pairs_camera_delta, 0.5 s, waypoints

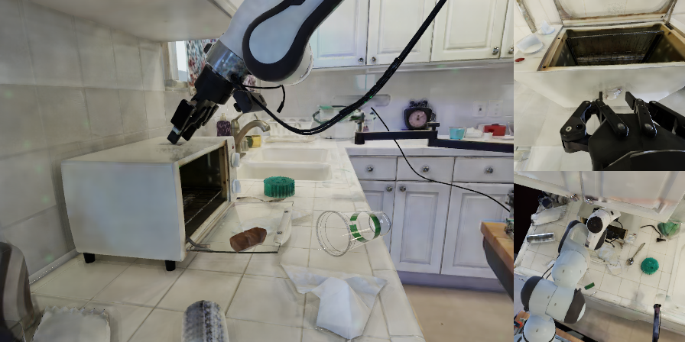R -170 -75 669, -60 72 34, -26 22 -94, 56. Camera 301, -3 -97 -23

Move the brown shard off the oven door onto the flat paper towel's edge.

position x=+110 y=+16 z=-48 rotation rx=+0.4 ry=-1.9 rz=-8.2 grip=+1
